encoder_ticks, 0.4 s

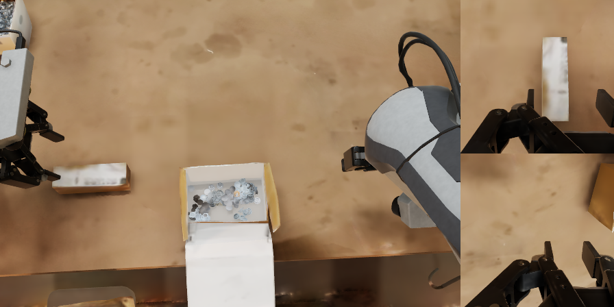R joints -31 -34 49 -167 74 141 -42, 367 -205 157, 26 31 -91, 1 95 33, 37. L joints 12 5 -6 -139 -35 133 -54, 460 284 128, -5 -44 -90, -100 9 1, 68. Camera 120 37 851, 39 -6 -92, -14 -99 0
1695,1661,2609,150,2887,3657,1570,37,2190,2101,1981,467,1655,3560,1437,68

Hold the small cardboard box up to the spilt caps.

1691,1666,2617,152,2890,3660,1569,36,2190,2101,1981,467,1655,3560,1437,68
